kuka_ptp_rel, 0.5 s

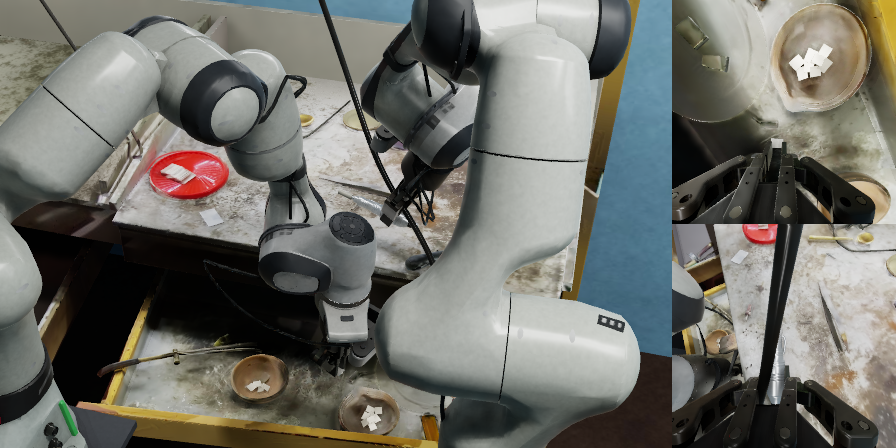R joints 5 28 14 -123 42 159 -94, 570 -76 67, 13 41 -90, 95 -31 0, 25. L joints -36 57 1 -113 43 168 36, 430 -14 -179, 10 11 -99, -92 40 -5, 17. Camera -667 -316 1025, 76 21 -61, 27 -96 0

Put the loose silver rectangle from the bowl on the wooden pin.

R: GRIP(0.0)
L: PTP_REL {A1 -0.07, A2 -0.04, A3 0.02, A4 -0.05, A5 -0.05, A6 0.01, A7 -0.01}
L: GRIP(0.0)
